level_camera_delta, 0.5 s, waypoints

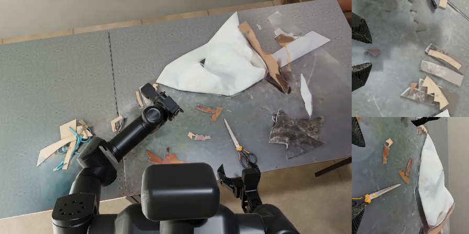R 230 1145 280, -11 56 82, 99 0 14, 95. L -66 1254 499, -15 98 15, 70 0 71, 37. Camera 1297, 0 93 38, 100 0 0

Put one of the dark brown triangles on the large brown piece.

L497530500498498500501
